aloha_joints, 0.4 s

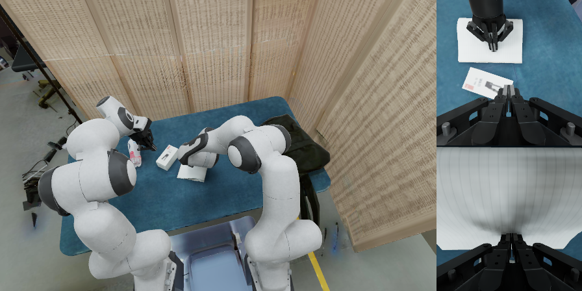R joints 6 36 26 -123 28 171 58, 518 93 28, 10 41 -91, -97 25 1, 2. L joints 12 6 -3 -125 -24 119 82, 507 251 209, -10 -39 -92, -97 25 0, 1. Camera -178 -39 1191, 56 -3 -83, -8 -100 -2
[0.209, 0.098, -0.055, -2.182, -0.427, 2.071, 1.432, 0.02, 0.105, 0.622, 0.458, -2.151, 0.493, 2.991, 1.005, 0.02]

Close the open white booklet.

[0.209, 0.100, -0.053, -2.182, -0.435, 2.069, 1.440, 0.53, 0.135, 0.477, 0.409, -2.194, 0.472, 2.880, 1.071, 0.53]
